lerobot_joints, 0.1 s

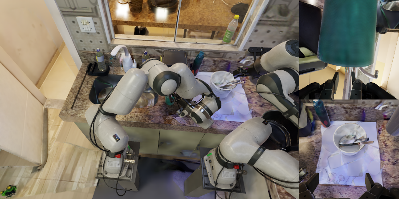R joints 39 -80 -36 -160 -48 107 27, 344 -365 565, 45 1 -89, 1 -100 0, 89. L joints -43 47 -27 -113 83 63 13, 417 9 344, 71 70 6, -69 72 -11, 28. Camera -316 74 1241, 57 6 -82, 9 -100 -1
{"right_j1.pos": 39.1, "right_j2.pos": -80.2, "right_j3.pos": -36.4, "right_j4.pos": -159.5, "right_j5.pos": -48.0, "right_j6.pos": 106.8, "right_j7.pos": 26.9, "right_grip.pos": 100, "left_j1.pos": -43.2, "left_j2.pos": 46.9, "left_j3.pos": -26.6, "left_j4.pos": -112.6, "left_j5.pos": 83.0, "left_j6.pos": 62.7, "left_j7.pos": 12.8, "left_grip.pos": 32}

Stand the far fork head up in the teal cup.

{"right_j1.pos": 39.1, "right_j2.pos": -80.2, "right_j3.pos": -36.4, "right_j4.pos": -159.5, "right_j5.pos": -48.0, "right_j6.pos": 106.8, "right_j7.pos": 26.9, "right_grip.pos": 100, "left_j1.pos": -44.4, "left_j2.pos": 40.9, "left_j3.pos": -31.1, "left_j4.pos": -112.8, "left_j5.pos": 78.9, "left_j6.pos": 58.7, "left_j7.pos": 17.7, "left_grip.pos": 31}
